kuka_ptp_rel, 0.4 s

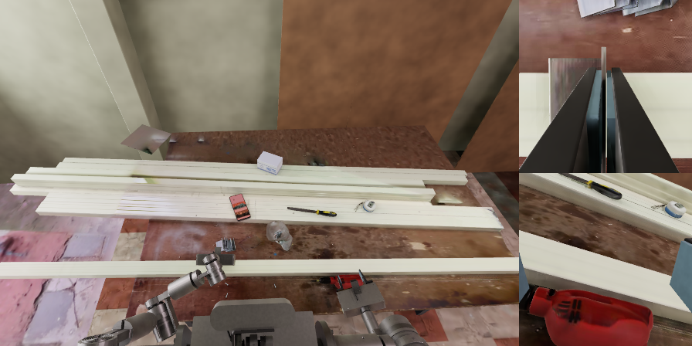R joints 59 -86 71 118 -46 -25 -153, 312 -398 147, 93 3 -37, 13 -96 26, 82. L joints -114 -99 155 -93 2 102 -63, 439 150 78, 38 0 -92, -4 -100 -2, 1. Camera -95 -6 1280, 66 -3 -75, -5 -100 0

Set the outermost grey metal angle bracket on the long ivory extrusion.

L: PTP_REL {A1 2.38, A2 -0.82, A3 -0.52, A4 -0.38, A5 2.52, A6 0.30, A7 0.65}
L: GRIP(0.0)
